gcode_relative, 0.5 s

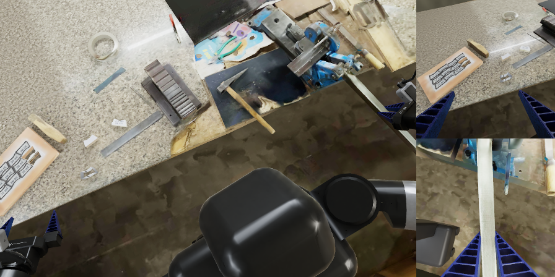R 94 -602 71, 53 12 -84, 21 -98 -1, 22. L 345 418 213, 76 -30 -58, -39 -92 -4, 103. Camera 152 17 989, 17 -10 -98, -53 -85 0

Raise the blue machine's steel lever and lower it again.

T1 G91 G1 X1.8 Y-6.3 Z40.0 A-1.6 B12.1 C1.7 S0.0
